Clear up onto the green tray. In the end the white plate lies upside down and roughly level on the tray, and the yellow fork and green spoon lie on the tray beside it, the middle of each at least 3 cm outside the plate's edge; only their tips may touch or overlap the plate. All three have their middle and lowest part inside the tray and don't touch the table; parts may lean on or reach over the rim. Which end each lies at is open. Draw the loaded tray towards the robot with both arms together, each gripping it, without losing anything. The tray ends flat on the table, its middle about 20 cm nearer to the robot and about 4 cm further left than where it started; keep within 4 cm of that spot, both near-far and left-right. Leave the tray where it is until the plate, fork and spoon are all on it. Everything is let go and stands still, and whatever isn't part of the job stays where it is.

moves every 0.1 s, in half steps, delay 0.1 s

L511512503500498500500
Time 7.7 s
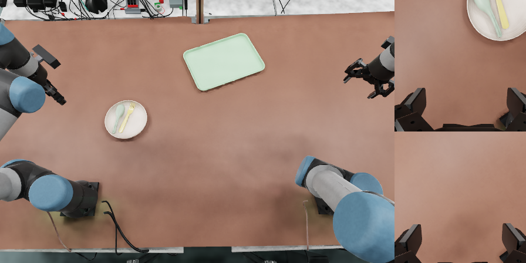C569 R637681361499600504577503436085 L371684352498600498578500438085

L521526506500494500500
L544556511500488500491
L559576512500484500491
L579600516500480500484
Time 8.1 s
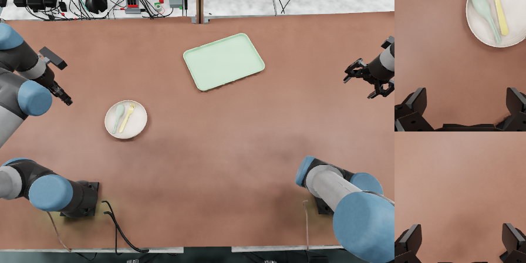C569 R637681361499600504577503436085 L378691354498600499582501443076

L586610518500478500492
L590618519499476498484
L590618519499476498492
L588612518500476500485
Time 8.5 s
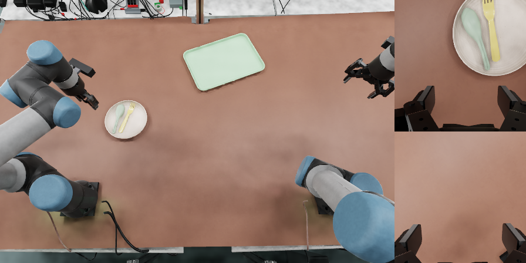C569 R637681361499600504577503436085 L394711358500600499590500456059

L585610516500478500493
L569594513500482500488
L558580511500484500495
L538554507500488500494
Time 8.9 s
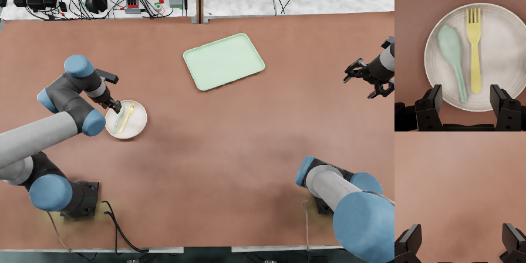C569 R637681361499600504577503436085 L409729362500600500595500468047

L528542503500492500500
L510522499
L505514496
L499504496
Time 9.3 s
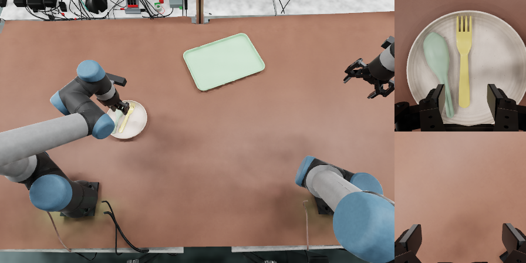C569 R637681361499600504577503436085 L411733362500600501595500470045

L497504497
L497504497
L497504497
L499502496
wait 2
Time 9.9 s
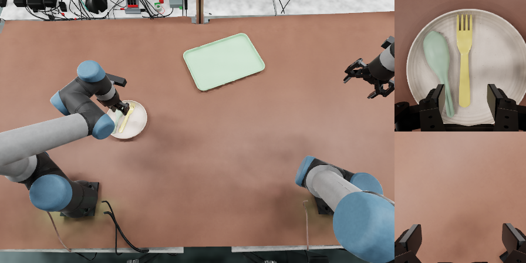C569 R637681361499600504577503436085 L411733362500600500595500470045

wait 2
L502512508500500500492
L504524513500500500492
L508548525500500500481
L511560532500498500487
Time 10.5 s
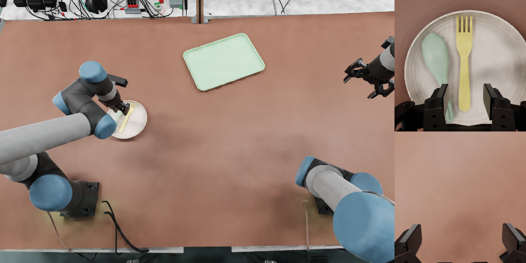C569 R637681361499600504577503436085 L412737364500600500595500470036

L507564527500498500486
L504558518
L502544506
L501538504
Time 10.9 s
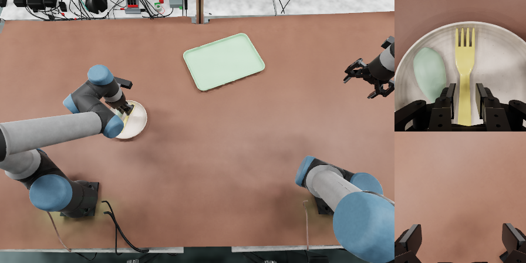C569 R637681361499600504577503436085 L413748367500600500596500471022

L500520500
L501510502
hold
hold
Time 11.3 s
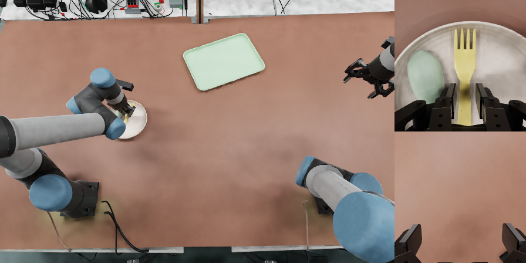C569 R637681361499600504577503436085 L413750367500600500596500471022

L500502500
L500504500
L500506500
L500506500
L500506500
L500506500
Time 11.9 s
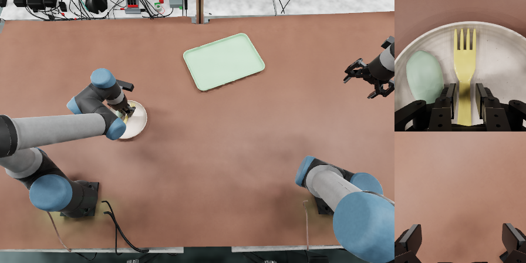C569 R637681361499600504577503436085 L413751367500600500596500471022

L500506500
L498506501
L498506501
L500508500
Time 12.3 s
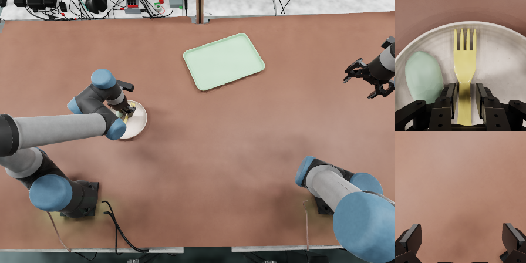C569 R637681361499600504577503436085 L413752368500600500596500471022

L500508500
L500508500
L500506500
L500506500
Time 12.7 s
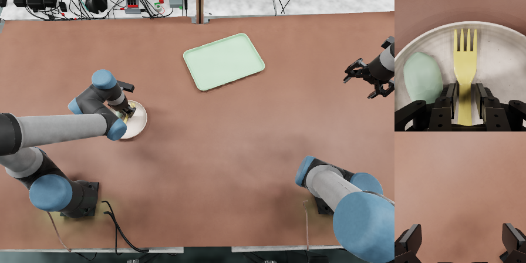C569 R637681361499600504577503436085 L413753368500600500596500471022

L500506500
L500508500
L500506500
hold
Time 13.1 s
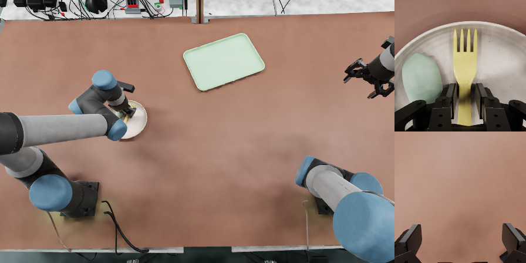C569 R637681361499600504577503436085 L413754368500600500596500471022

L499500498500500500478
L499500498500500500478
L500500500500500500481
L500500500500500500484
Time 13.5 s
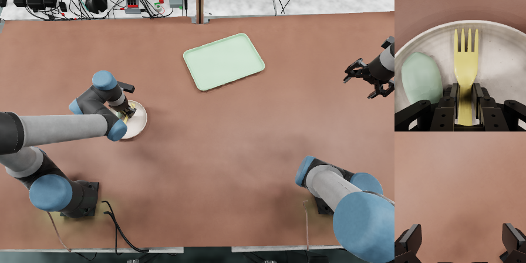C569 R637681361499600504577503436085 L413754367500600500596500471016

L500500500500500500484
L500500500500500500484
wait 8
L500480500
L500462500
L508422506
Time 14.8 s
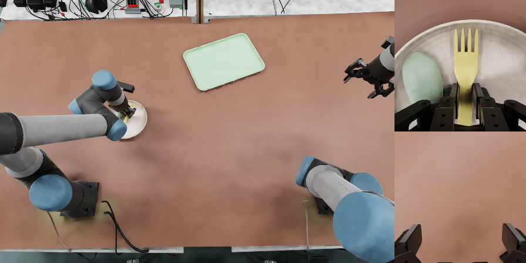C569 R637681361499600504577503436085 L413751367500600500596500471016

L514394512500498500490
L559406544500488500490
L594438570502478499490
L625478592502472499490
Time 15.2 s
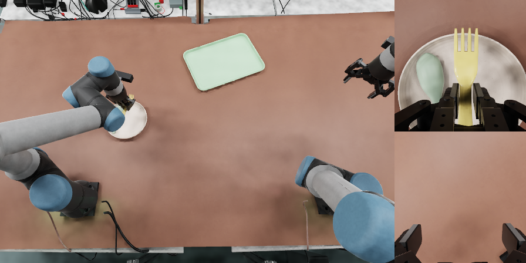C569 R637681361499600504577503436085 L424736376500600500598500480015

L625488592502472499490
L625498594500472500490
L627498593500472500490
L625500592500472500490
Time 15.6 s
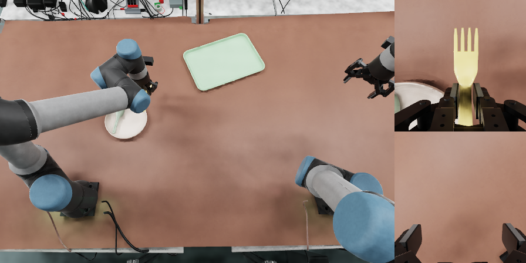C569 R637681361499600504577503436085 L444735391500600500600500495015

L627500593500472500490
L627500593500470500490
L627500593500470500490
L627500591500470500490
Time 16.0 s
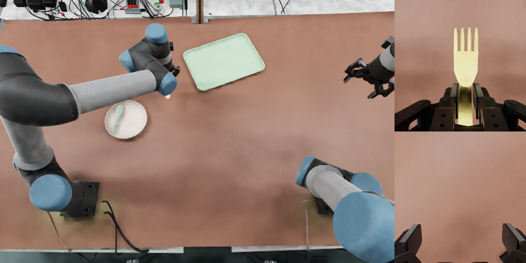C569 R637681361499600504577503436085 L467735408500600500599500514015

L627500591500472500490
L627502591500472500490
L624502590500472500490
L604522575500476500490
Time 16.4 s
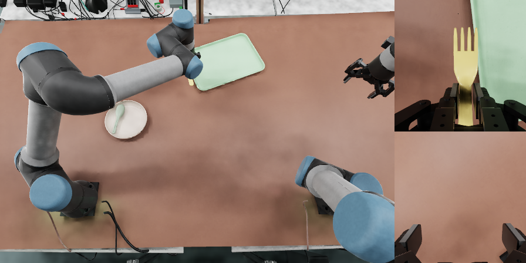C569 R637681361499600504577503436085 L490734425500600500595500531015

L582542559500482500490
L547562533500490500490
L524566515
L504564501
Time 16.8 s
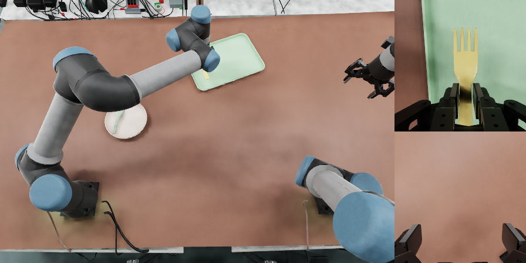C569 R637681361499600504577503436085 L500743433500600500592500539015

L502558499
L501542497
L501532497
L502522499
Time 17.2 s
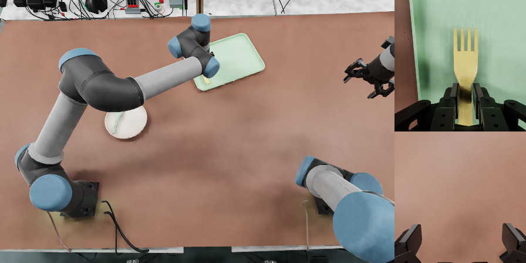C569 R637681361499600504577503436085 L500751433500600500592500539015

L500522500
L500514500498500501514
L500508500500500500512
L500504500500500500512
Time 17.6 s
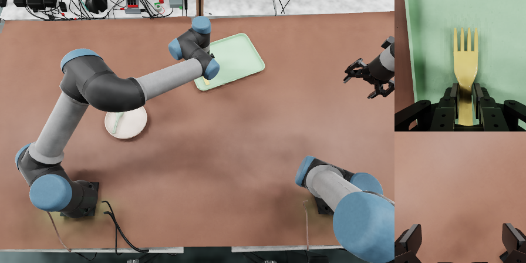C569 R637681361499600504577503436085 L500753433500600500592500539024

L500504500
hold
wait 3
L500482500
L500464500
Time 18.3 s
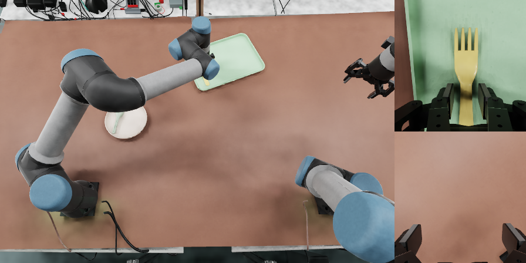C569 R637681361499600504577503436085 L500752432500600500592500539027

L494424494
L486396490500502500500
L447404460500508500500
L411436434500514500500
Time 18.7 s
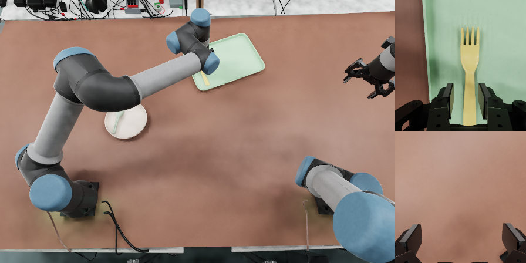C569 R637681361499600504577503436085 L497739430499600500593501538027

L381470413500518500500
L379478411501518497500
L376488410501518497506
L376488410501518497506
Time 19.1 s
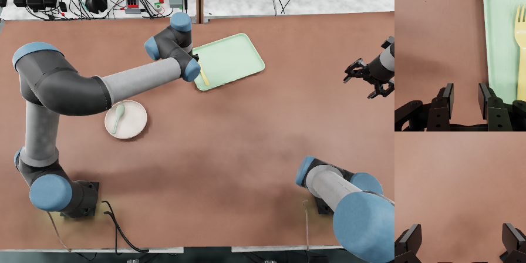C569 R637681361499600504577503436085 L473736412500600500597500526031

L379488411500518500508
L378488409500518500500
L378490409500518500500
L376492410502518499500
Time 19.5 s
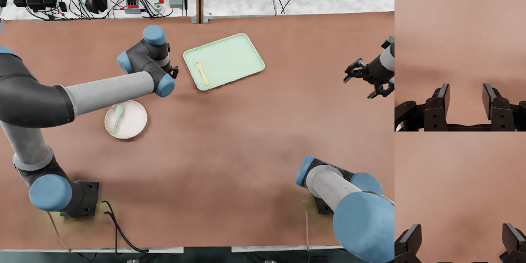C569 R637681361499600504577503436085 L451735395499600499599501514036

L377490412502518499500
L377490412502518499500
L377492412500518500506
L376492410500518500506
